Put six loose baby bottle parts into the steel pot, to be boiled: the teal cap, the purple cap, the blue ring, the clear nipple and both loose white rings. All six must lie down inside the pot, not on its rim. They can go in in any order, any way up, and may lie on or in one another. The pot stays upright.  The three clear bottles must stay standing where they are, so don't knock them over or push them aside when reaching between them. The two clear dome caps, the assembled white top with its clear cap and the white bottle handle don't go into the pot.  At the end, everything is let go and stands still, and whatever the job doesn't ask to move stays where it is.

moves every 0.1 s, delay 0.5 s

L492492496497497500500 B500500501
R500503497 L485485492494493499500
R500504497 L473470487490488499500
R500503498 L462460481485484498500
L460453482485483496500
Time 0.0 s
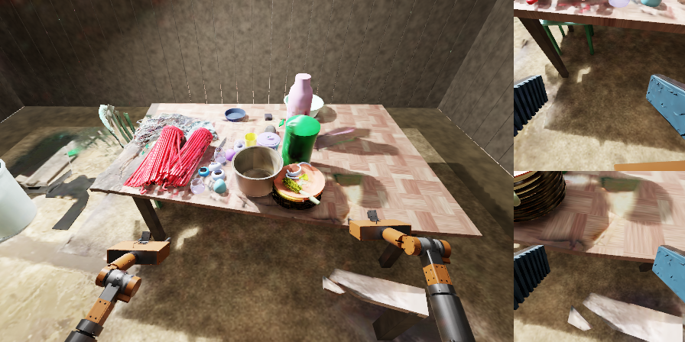C543 R598694386500567574600497503089e605655254 L408703369501567575600500499088e402658236 E500543

L459451482486482496500
L459452483487482495500
L461454483486483494500
L471465489491487495500
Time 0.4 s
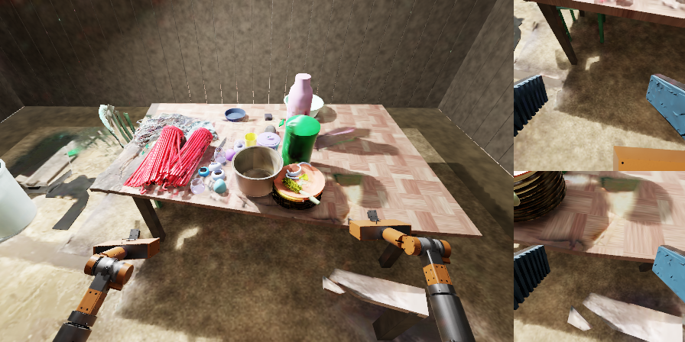C543 R598694386500567574600497503089e605655254 L396692361490579560599501515088e401657243 E500543

L480475495495491497500
L491490497497496498500
L499498502
hold
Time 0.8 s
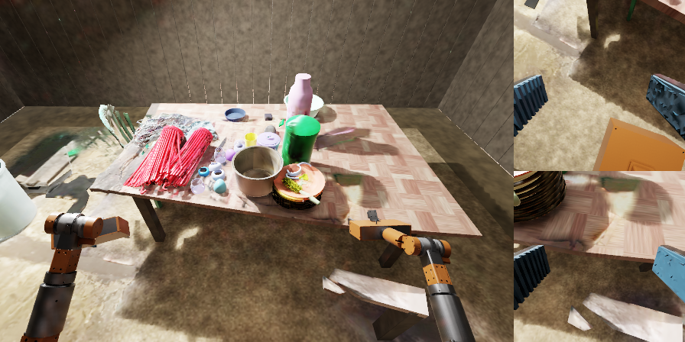C543 R598694386500567574600497503089e605655254 L378672351483592535591501541088e399653261 E500543

hold
hold
hold
B505500497
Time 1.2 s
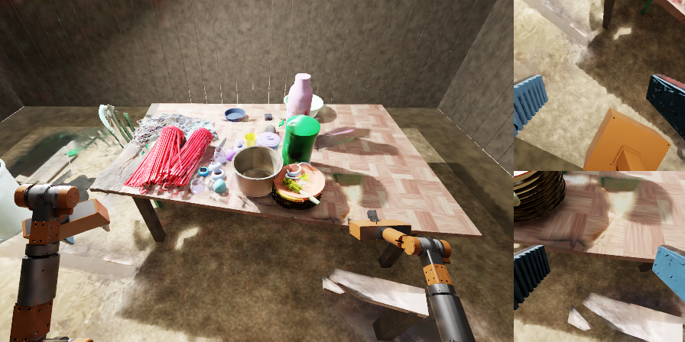C543 R598694386500567574600497503089e605655254 L373665351483594531588500548088e396649271 E500543

B510500493
B515500490
B519500488
B520500487
B520500487
B520500487
B520500487
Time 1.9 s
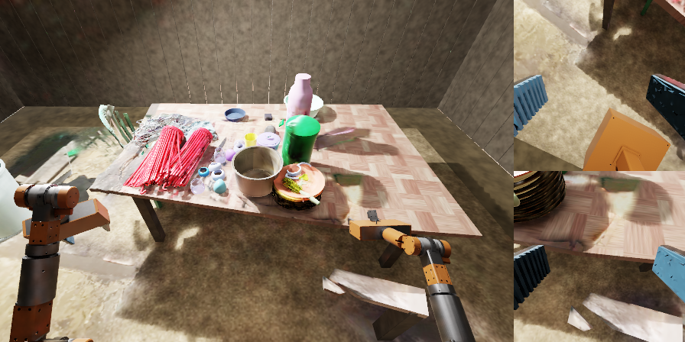C543 R599694387500567574600497503089e605655255 L373665352483594531588500548088e396649273 E500543

B520500487
B520500486
B520500486
B520499486
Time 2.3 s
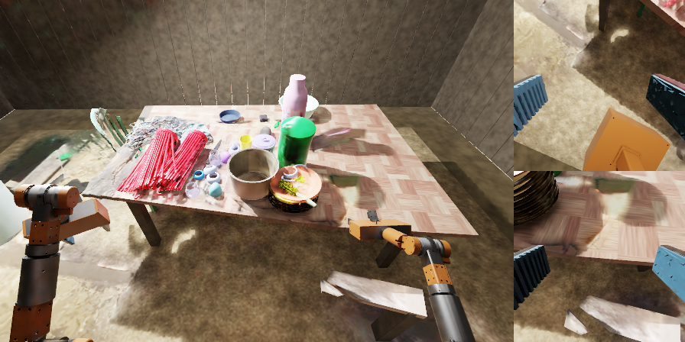C542 R598690383501567574600497501089e603651251 L373661352484594531589500546088e394645272 E500543

B520499487
B520499487
B520499487
B520499487
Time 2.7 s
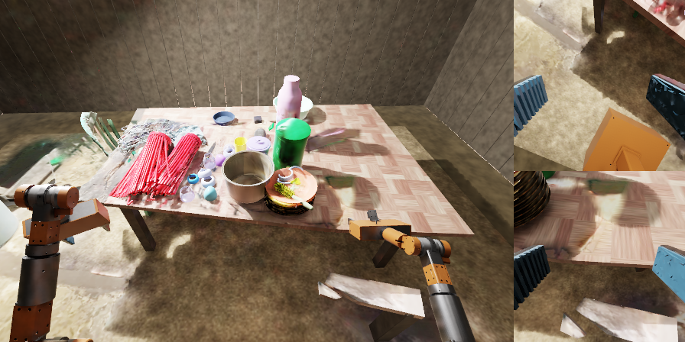C543 R601692387502567574600497500089e604654255 L375664358484594531589500545088e396647278 E500543

B520499486
B520499487
B521499486
B521499486
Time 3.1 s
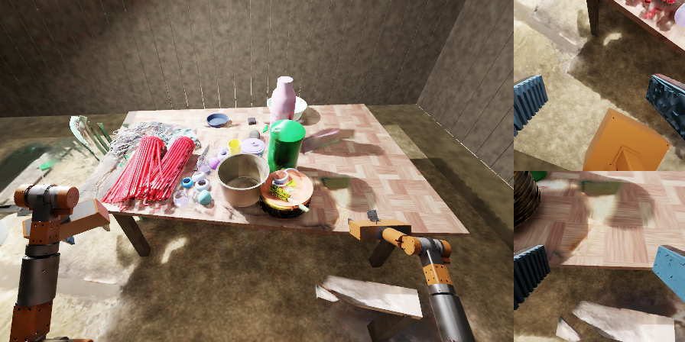C543 R602694389501567574600497501089e607655257 L376665358484594531589500546088e398649278 E500543

B521499486
B520499486
B520499487
B520499487
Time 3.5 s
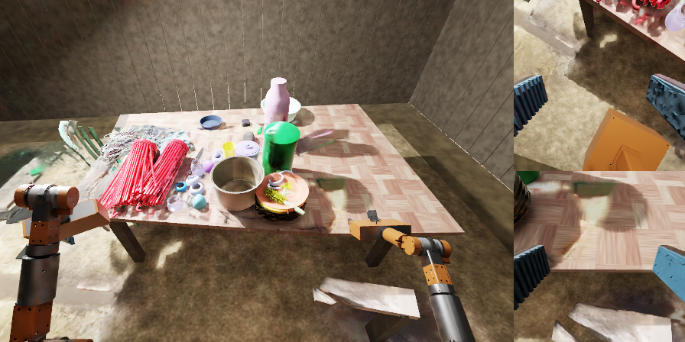C542 R599692387501567574600497501089e604654255 L374664356484594531589500546088e395647276 E500543

B520499487
B520500487
B520500487
B520500487
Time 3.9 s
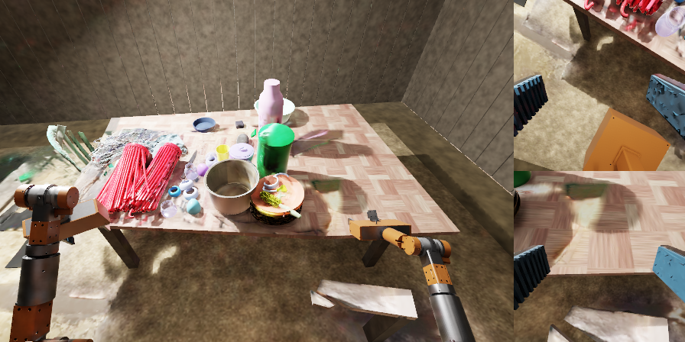C543 R600691387501567574600497501089e604652255 L374662356484594531589500546088e396646276 E500543

B521499486
B521499486
B521499486
B520499486
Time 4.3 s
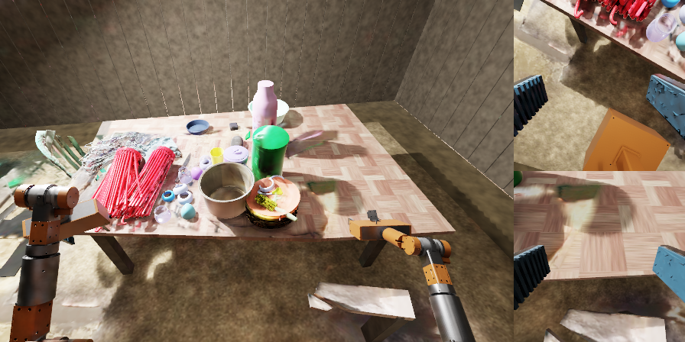C542 R601687392501567574600497501089e606648260 L375659361484594531589500546088e397642281 E500543

B520499487
B520499487
B520499487
B521500487
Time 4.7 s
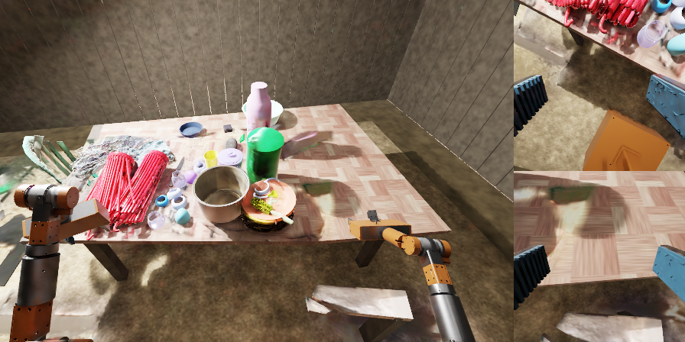C543 R598690389501567574600497502089e603651257 L372662357484594531589500546088e394645277 E500543

B521500486
B521500486
B520499486
B520499487
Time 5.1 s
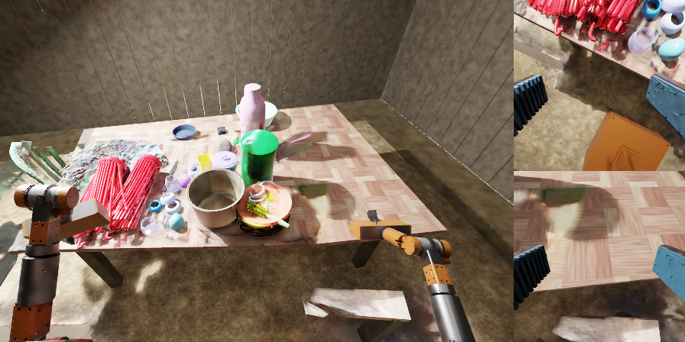C543 R601692388501567574600497501089e606654256 L375664356484594531589500546088e397647277 E500543

B520499487
B520500487
B520500487
B520500486
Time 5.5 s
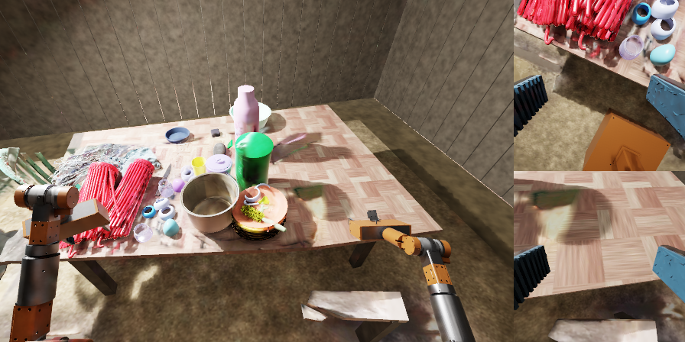C543 R599689390501567574600497500089e602651258 L373661360484594531589500545088e394644280 E500543

B521499486
B521499486
B521499487
B521500487
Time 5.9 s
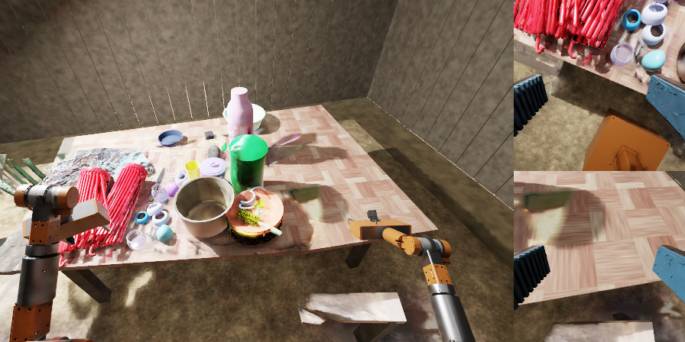C542 R602690389502567574600497500089e605652257 L376662360484594531589500545088e396645280 E500543

B520500487
B520500487
B520500486
B520500486
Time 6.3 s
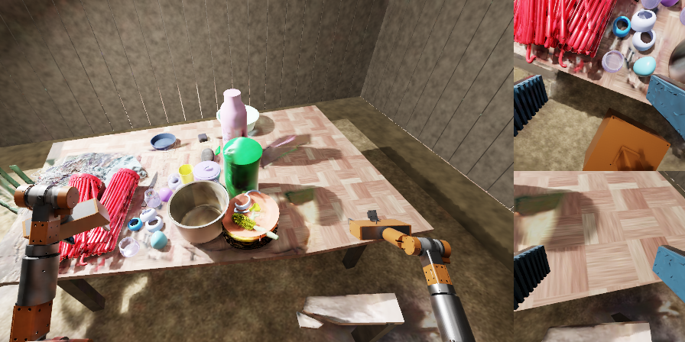C543 R604690389501567574600497501089e608652257 L378662358484594531589500546088e400645278 E500543

B520500486
B520499486
B521499487
B521499487
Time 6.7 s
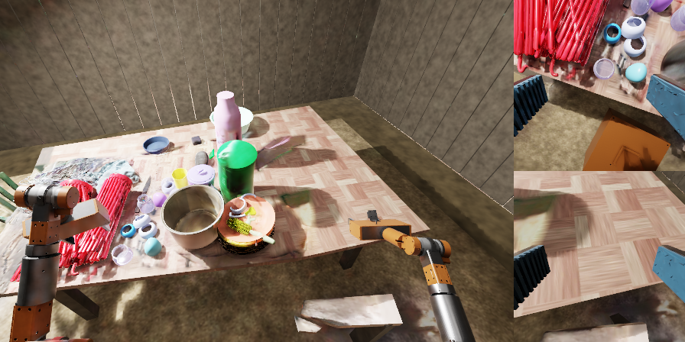C543 R602691386502567574600497500089e605653254 L376663357484594531589500545088e397646277 E500543

B521500487
B521500487
B520500486
B520500486
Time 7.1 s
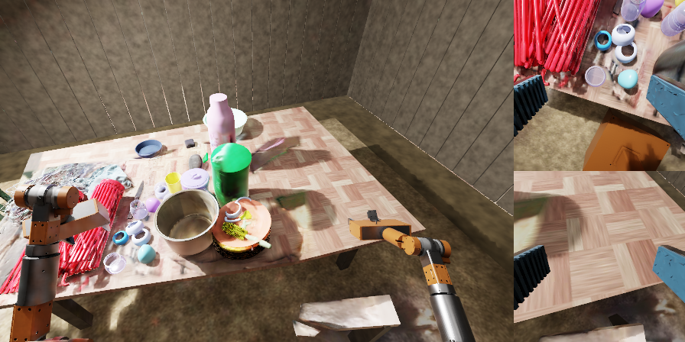C542 R598686385501567574600497501089e601647253 L371658355484594531589500546088e393641275 E500543

B520500487
B520500487
B521500487
B521500487
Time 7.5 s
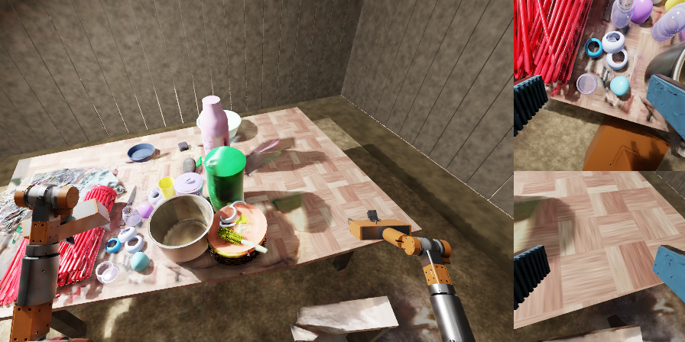C543 R598692387502567574600497500089e602653255 L372664358484594531589500545088e393647278 E500543

B521500486
B520500486
B520500487
B520500487
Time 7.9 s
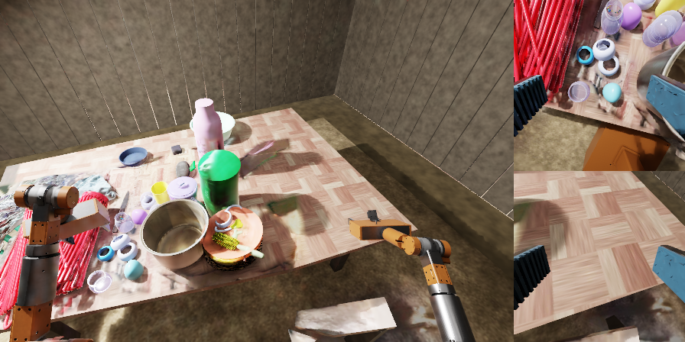C543 R601692388501567574600497501089e605654256 L375664357484594531589500546088e396647277 E500543

B520500487
B521500487
B521500486
B521500486
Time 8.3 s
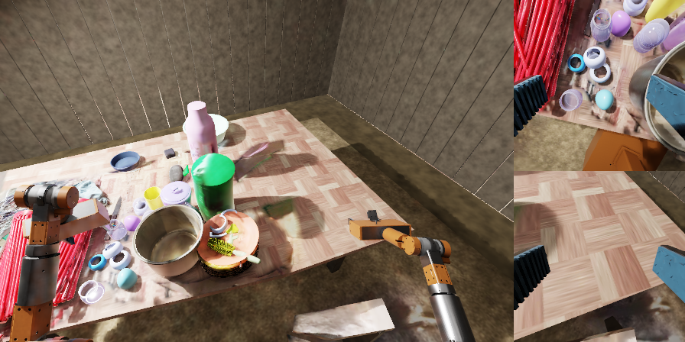C543 R598689384501567574600497501089e603650252 L373661352484594531589500546088e394644272 E500543

B520500486
B520500487
B520500487
B520500487
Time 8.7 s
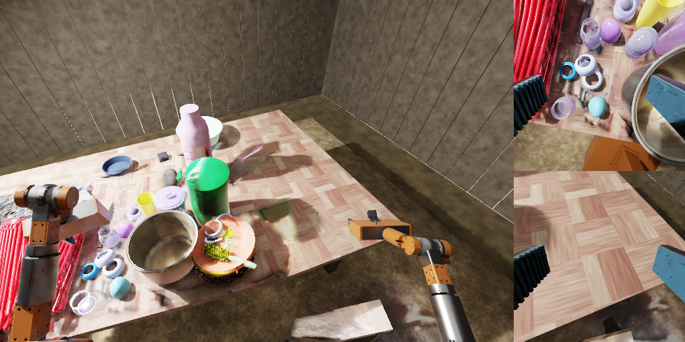C543 R598694386501567574600497501089e603656254 L373666354484594531589500546088e395649274 E500543

B516500490
B511500494
B506500497
hold
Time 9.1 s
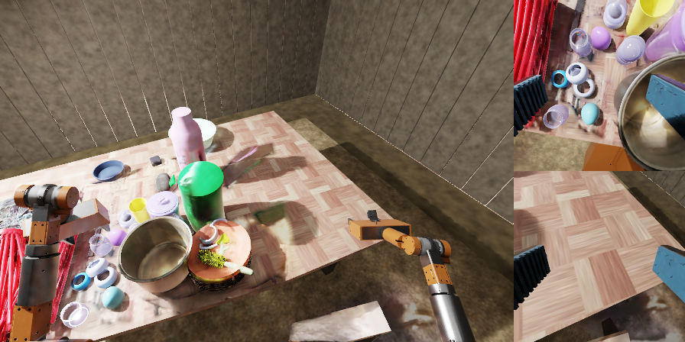C543 R596690388500567574600497502089e603652256 L371662354484594531588500547088e394645274 E500543

hold
hold
L495509505500502500500
L490517510499504500500
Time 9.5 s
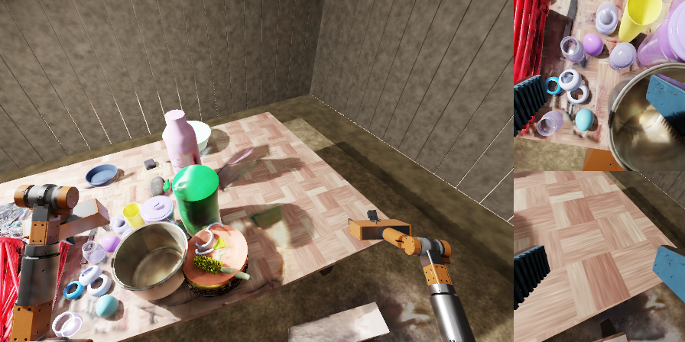C543 R602692387501567574600497501089e606654254 L376664356484594531589500546088e397647276 E500543

L483530516496520499500
L478540522494535498500
L474540520493540500493
L475537520492544501493
L475538522493541502500
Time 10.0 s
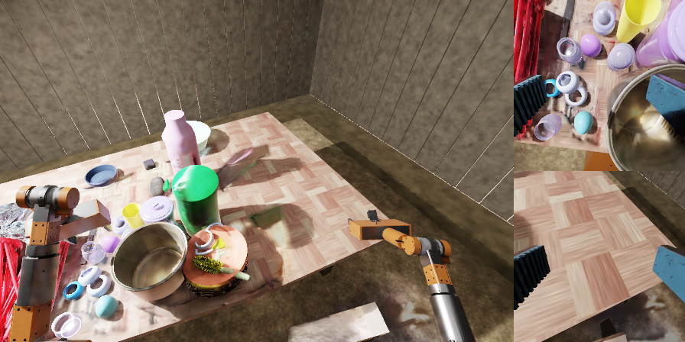C543 R601692387501567574600497501089e606654254 L374668358486594531590500543088e392646276 E500543

L474540523494537503500
L480532518496522502500
L486521514498508501500
L493515508499503501500
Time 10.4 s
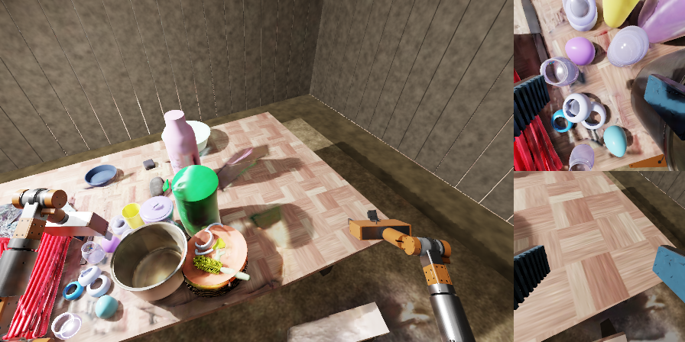C543 R601692387501567574600497501089e605654254 L366687367505597523598499481082e376640278 E500543

L497509505
L499504503
hold
hold
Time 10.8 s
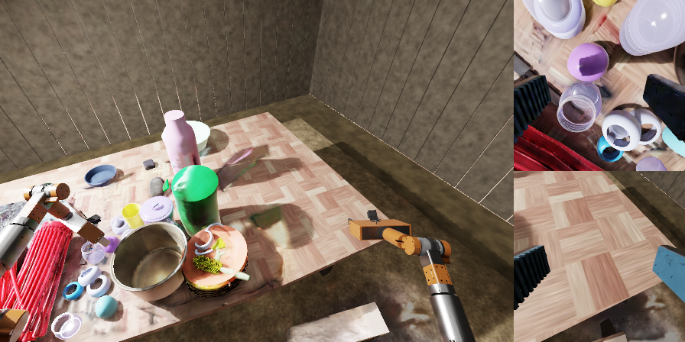C543 R601692387501567574600497501089e605654254 L358701375510599514585499447082e366630287 E500543

hold
L503509503
L505518506501500499500
L507523507
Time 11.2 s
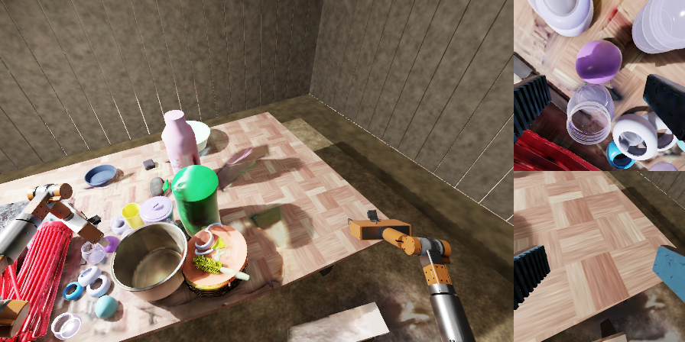C543 R601692387501567574600497501089e605654255 L356703376509599514585500447082e366628290 E500543

L506527507
L505523505
L503517503
L502512502
L502509501
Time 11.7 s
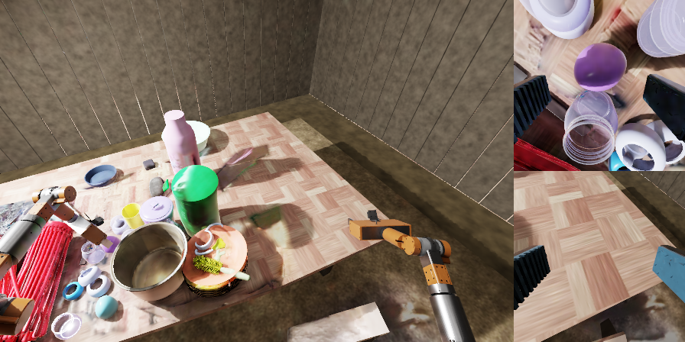C543 R601692387501567574600497501089e605654255 L357710379509598515585500447082e368628292 E500543

L501506501500500500465
L500505501500500500465
L500503501500500500475
L501500500500500500488
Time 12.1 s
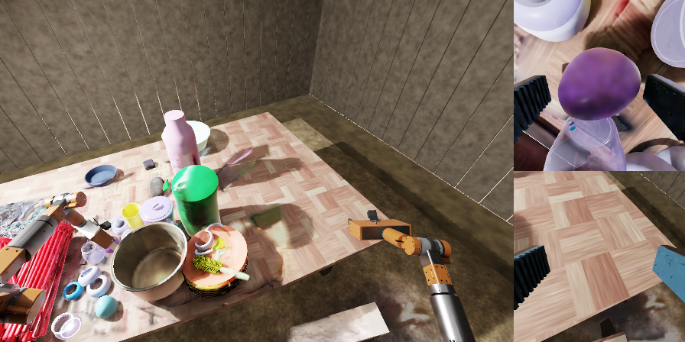C543 R601692387501567574600497501089e605654255 L358718380509598515585500447082e372627296 E500543

L501500500500500500489
L500501500500500500489
L500501500500500500489
hold
